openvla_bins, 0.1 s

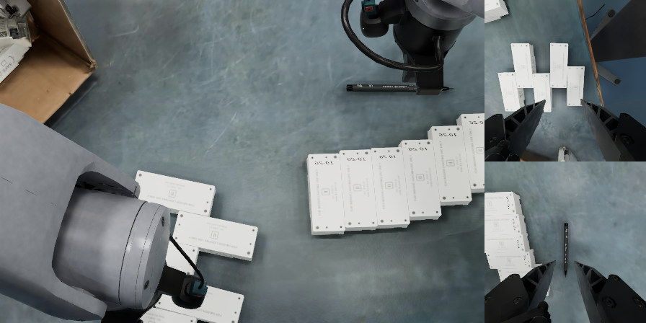R 196 -112 861, 0 31 95, 1 -95 31, 29. L -110 136 769, 0 29 96, -21 93 -29, 58. Camera 857, 0 -30 -95

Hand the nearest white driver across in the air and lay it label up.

128 128 128 128 128 128 97 127 132 131 128 128 128 187
